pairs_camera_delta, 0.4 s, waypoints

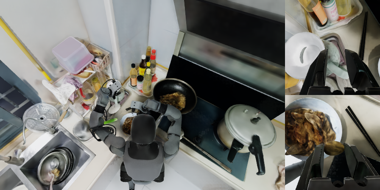R -29 121 978, -43 38 82, 22 -83 51, 31. L -169 -26 996, 44 -8 89, 58 78 -22, 27. Camera 999, 3 -56 -83

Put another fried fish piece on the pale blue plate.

R: position x=-25 y=+68 z=+32 rotation rx=-3.9 ry=-6.8 rz=-9.6 grip=-4 | L: position x=+0 y=-1 z=-1 rotation rx=+0.0 ry=-0.1 rz=-0.1 grip=+1
